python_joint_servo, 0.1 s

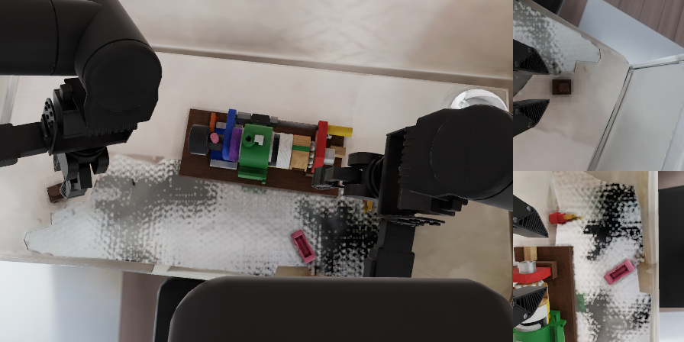R joints -125 -24 153 -140 5 20 25, 282 -72 116, 12 19 -98, 5 98 19, 60. L joints 81 140 52 -109 -70 -82 -28, 261 339 86, -18 43 -89, 91 40 1, 31. Camera 135 36 855, 21 2 -98, 9 -100 0
right.servo_j([-2.173, -0.426, 2.670, -2.440, 0.088, 0.344, 0.441])
right.gripper.move(0.060)
left.servo_j([1.413, 2.442, 0.912, -1.902, -1.224, -1.435, -0.487])
left.gripper.move(0.031)

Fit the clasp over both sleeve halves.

left.servo_j([1.351, 2.500, 0.800, -1.895, -1.246, -1.369, -0.402])
left.gripper.move(0.030)
